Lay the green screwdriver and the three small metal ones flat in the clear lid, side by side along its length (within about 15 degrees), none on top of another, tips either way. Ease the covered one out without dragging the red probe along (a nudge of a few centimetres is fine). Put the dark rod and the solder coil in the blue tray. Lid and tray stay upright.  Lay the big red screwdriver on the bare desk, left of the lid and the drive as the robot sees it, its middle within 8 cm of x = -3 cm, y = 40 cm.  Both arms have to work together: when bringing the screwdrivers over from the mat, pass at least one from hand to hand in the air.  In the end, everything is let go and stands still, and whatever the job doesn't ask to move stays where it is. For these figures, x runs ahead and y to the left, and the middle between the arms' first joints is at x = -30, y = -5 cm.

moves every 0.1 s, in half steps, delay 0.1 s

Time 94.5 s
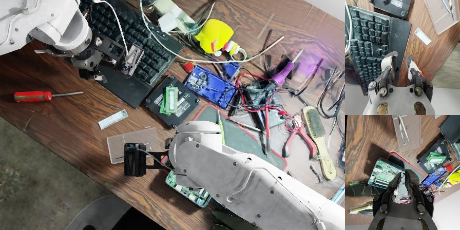C577 R507706276485597517500483599009e575619219 L466702322523597489457500410021e388618288

R551502489502514499500 L540504484500516500500e531498520
R551502489502514499500 L539502485500516500500
R564502487503520498500 L551504482501522502500
R579504487505524497500 L565504474500526500500
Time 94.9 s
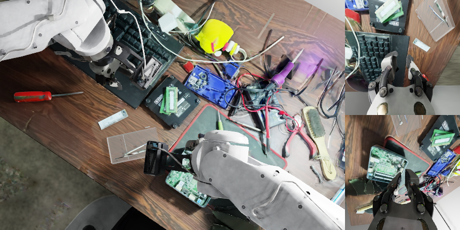C577 R519706274488597521513481597009e582618212 L476703318521597485445500417021e395619292

R549504490502514499500e525510466 L541504486502516499500
R550504487502516499500e524512464 L540502487503516501500
R560502488504522499500 L550504480501520502500
R575502485503524498500 L565504474500526500500
